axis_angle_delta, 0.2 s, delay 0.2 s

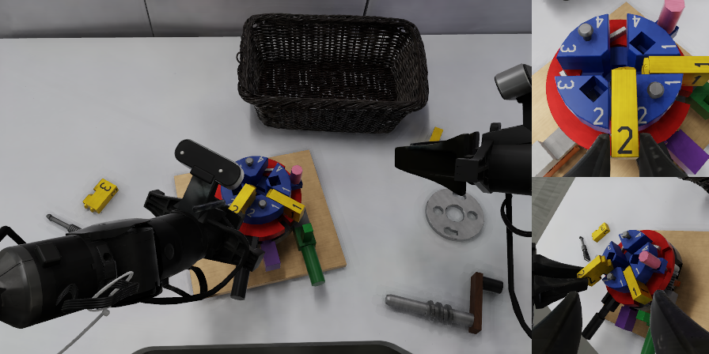R 274 -154 247, 36 82 -45, 52 -57 -63, 39. L 253 46 140, 54 -35 -76, -53 -85 2, 14. Camera -9 9 698, 50 -1 -87, -1 -100 1

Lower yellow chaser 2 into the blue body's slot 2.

right position: 0.0 0.0 0.0; rotation: -0.06 0.87 0.49 0.1; gripper: 4.0
left position: -0.3 -0.1 -0.6; rotation: 0.53 0.60 0.60 0.6; gripper: 0.0
